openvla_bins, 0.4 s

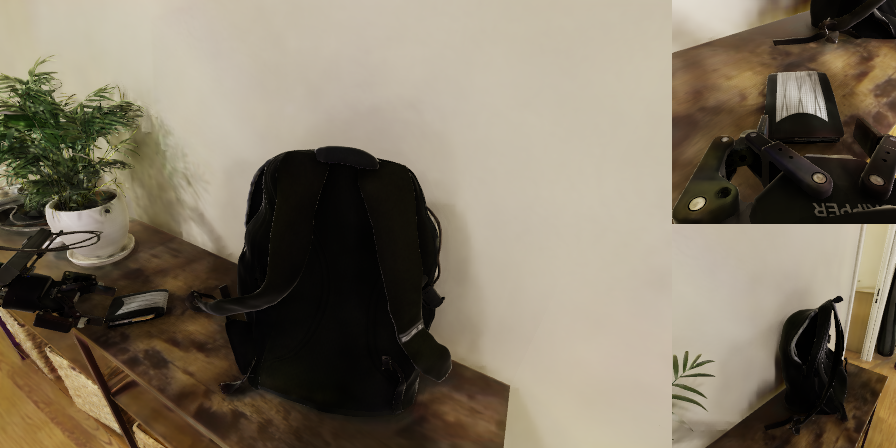R -487 178 700, 81 33 48, 30 47 -83, 88. Camera 554, 5 -87 -49

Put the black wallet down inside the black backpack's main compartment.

131 133 133 128 128 128 255
